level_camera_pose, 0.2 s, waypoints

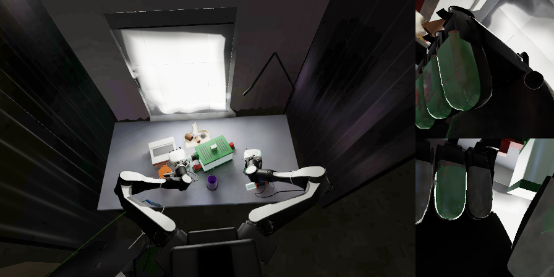R 200 1183 510, -58 81 9, -26 -9 -96, 51, tips 47 109 72, 48 34 75, 23 73 8, 36 71 -7, 49 71 -22. L -167 1202 555, 43 81 41, -46 -20 87, 33, tips 27 -102 76, 27 -41 79, 18 -73 13, 35 -70 1, 50 -70 -13. Camera 1280, -2 86 51, 100 2 0
R550796378442581509474491404051t500500500i500500500m500500500r500500500l500500500 L458801389543581541454480587033t500500500i500500500m500500500r500500500l500500500

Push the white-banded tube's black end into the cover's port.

R550796378442581509474491404058 L461801390543580541454480587000
